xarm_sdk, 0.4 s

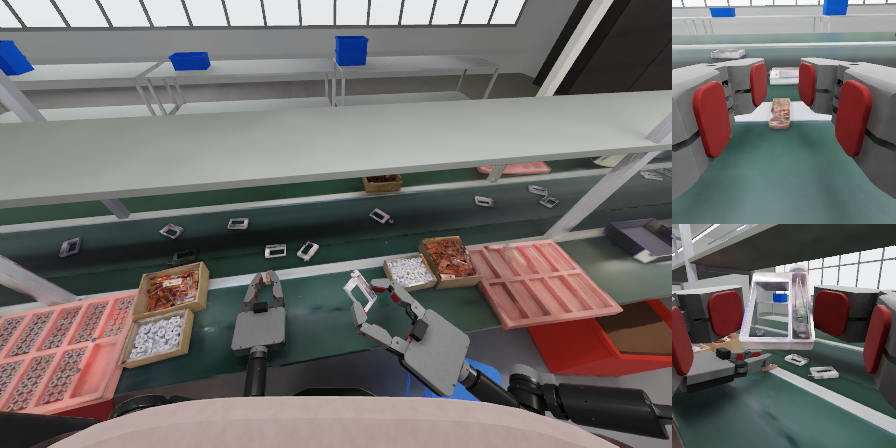R 349 -69 261, 60 78 16, 80 -60 -2, 33. L 513 253 57, 97 16 -16, 16 -99 -4, 36. Base. Camera 80 2 804, 69 -1 -73, 0 -100 1
right.set_servo_cartesian([348.5, -69.1, 261.2, -7.4, -80.5, -119.7])
right.set_gripper_position(261)
left.set_servo_cartesian([512.9, 253.2, 56.8, -165.2, -80.6, -5.5])
left.set_gripper_position(292)
base.move(0.0, 0.0, 0.0)

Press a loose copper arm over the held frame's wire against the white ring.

right.set_servo_cartesian([347.7, -69.0, 258.4, -8.5, -80.5, -118.7])
right.set_gripper_position(190)
left.set_servo_cartesian([516.8, 252.7, 58.9, -160.3, -83.5, -11.3])
left.set_gripper_position(291)
